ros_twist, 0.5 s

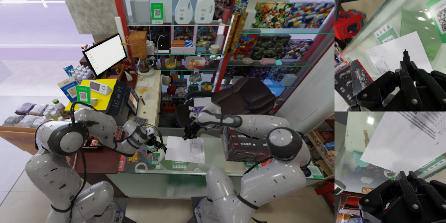R 444 -203 92, -21 54 -81, -93 -37 0, 14. L 373 -47 75, -12 -66 -74, 55 57 -60, 15. Camera -127 -58 1044, 66 -2 -75, -4 -100 -1

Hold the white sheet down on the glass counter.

right_twist: {linear: {x: -0.003, y: 0.063, z: 0.027}, angular: {x: 0.08, y: 0.00, z: -0.38}}
right_gripper: {position: 0.000}
left_twist: {linear: {x: 0.049, y: 0.030, z: 0.028}, angular: {x: 0.02, y: 1.18, z: 1.30}}
left_gripper: {position: 0.000}
